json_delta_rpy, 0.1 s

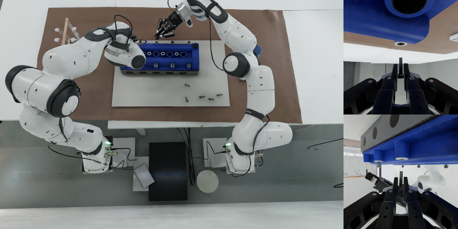R 591 65 140, -56 75 -35, -80 -60 -1, 12. L 577 260 145, 77 39 -51, -45 89 0, 12. Camera -181 -22 1149, 29 0 -96, 0 -100 0

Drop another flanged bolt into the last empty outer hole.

{"right": {"grip": 0.00}, "left": {"grip": 0.00}}
